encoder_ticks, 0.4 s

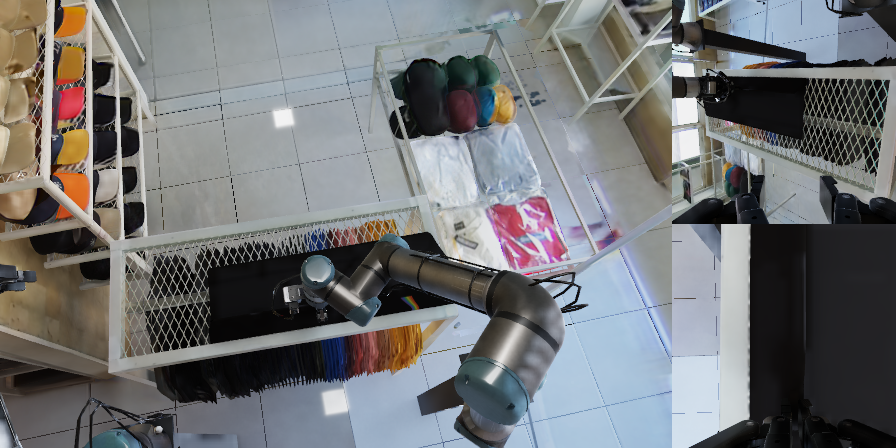R joints 132 -76 117 -131 -90 134, 285 -43 666, 1 1 -100, 100 -3 1, 9. L joints 107 -104 94 -75 -130 17, 360 550 1045, 13 -64 -76, 1 76 -64, 49. Camera -63 -19 2039, 39 -8 -92, -20 -98 0
3552,1182,3376,554,1025,3571,9,3271,864,3119,1192,564,2237,49

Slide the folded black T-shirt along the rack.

3557,1193,3389,538,1027,3576,0,3271,864,3119,1192,564,2237,50
